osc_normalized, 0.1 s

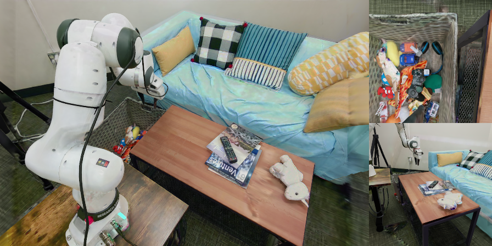R 550 278 574, 0 2 -100, 14 -99 -2, 79. Camera -65 -383 1369, 57 37 -73, 56 -83 1

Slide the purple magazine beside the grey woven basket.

[0.030, -0.169, 0.000, 0.005, -0.001, -0.024, -0.99]
